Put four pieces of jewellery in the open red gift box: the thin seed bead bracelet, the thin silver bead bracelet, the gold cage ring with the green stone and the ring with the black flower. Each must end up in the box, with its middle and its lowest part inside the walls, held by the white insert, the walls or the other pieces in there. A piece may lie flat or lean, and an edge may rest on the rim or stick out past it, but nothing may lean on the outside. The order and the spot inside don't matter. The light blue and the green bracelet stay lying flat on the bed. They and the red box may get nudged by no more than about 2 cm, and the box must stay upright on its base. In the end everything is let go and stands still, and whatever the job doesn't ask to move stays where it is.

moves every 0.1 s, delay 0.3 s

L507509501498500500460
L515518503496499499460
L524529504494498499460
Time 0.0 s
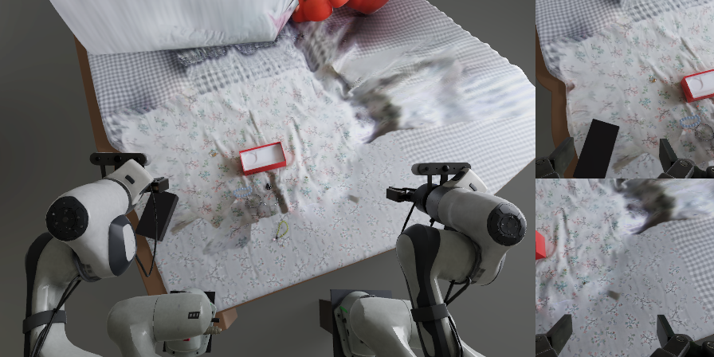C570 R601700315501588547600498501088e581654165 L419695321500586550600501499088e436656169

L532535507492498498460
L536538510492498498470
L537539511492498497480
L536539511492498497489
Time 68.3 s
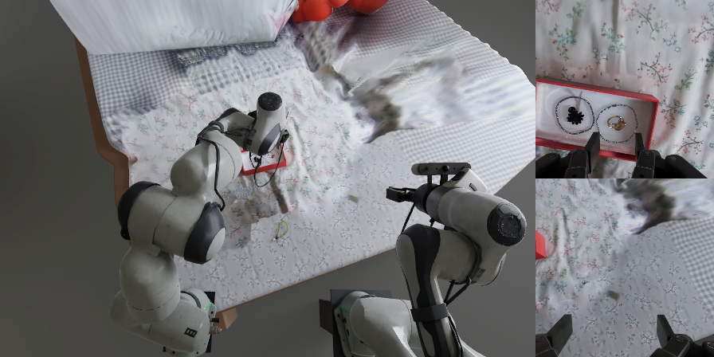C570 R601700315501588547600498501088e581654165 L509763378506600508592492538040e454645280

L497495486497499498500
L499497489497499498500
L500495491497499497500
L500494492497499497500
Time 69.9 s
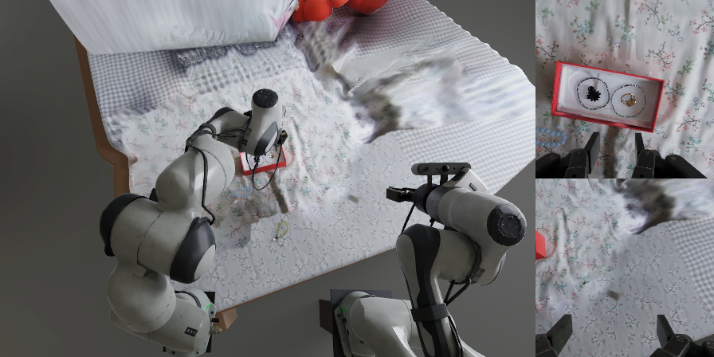C570 R601700315501588547600498501088e581654165 L507755371507600505592492539040e451639272

L501501502
L501501502
L501501502
L501501502
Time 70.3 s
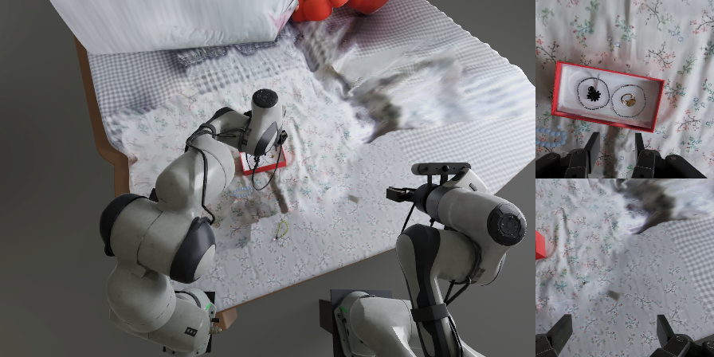C570 R601700315501588547600498501088e581654165 L507755371507600505592492539040e451639272

L501501502
L501501502
L501501502
L501501502
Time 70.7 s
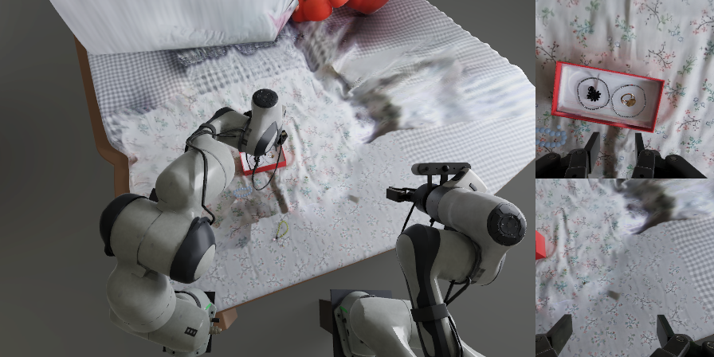C570 R601700315501588547600498501088e581654165 L507755371507600505592492539040e451639272

L501501502
L501501502
L501501502
L501501502
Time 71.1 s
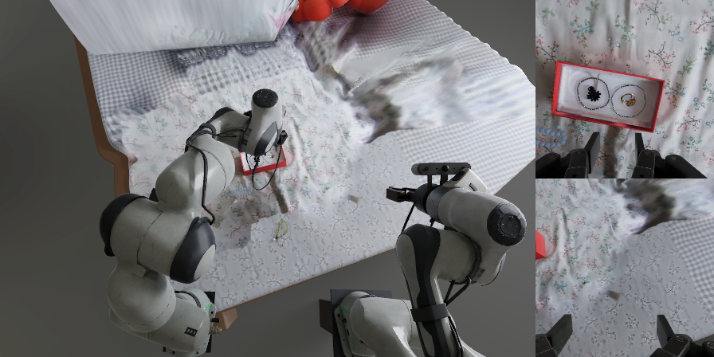C570 R601700315501588547600498501088e581654165 L507755371507600505592492539040e451639272

done
